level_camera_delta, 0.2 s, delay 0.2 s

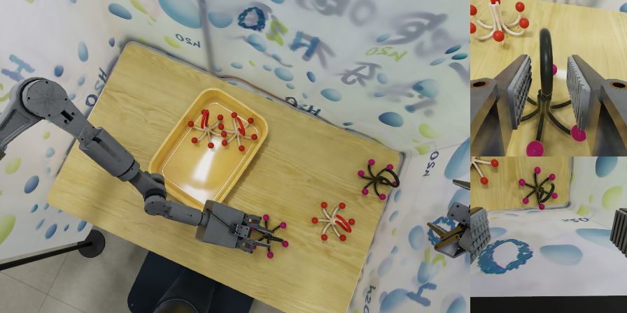R 395 575 2, 10 95 29, 41 -30 86, 81. L 82 842 -85, 79 56 -26, -28 -6 -96, 27. Camera 969, 0 99 16, 100 0 0

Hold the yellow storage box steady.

R500500500 L496497501500500500510
